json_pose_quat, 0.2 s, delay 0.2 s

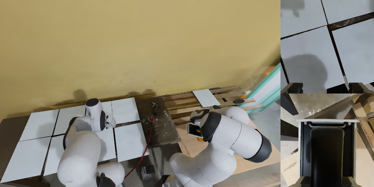R 371 -484 142, 1 2 -100, 96 -27 1, 30. L 315 286 264, 0 0 -100, -8 -100 0, 55. Camera -110 48 1088, 67 -3 -74, -1 -100 3
{"right": {"position": [0.371, -0.484, 0.142], "rotation": [0.005, -0.797, -0.604, -0.011], "gripper": 0.030}, "left": {"position": [0.315, 0.286, 0.264], "rotation": [0.002, 0.999, -0.039, 0.000], "gripper": 0.055}}

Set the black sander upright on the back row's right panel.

{"right": {"position": [0.420, -0.345, 0.158], "rotation": [0.000, -0.771, -0.637, 0.000], "gripper": 0.000}, "left": {"gripper": 0.056}}
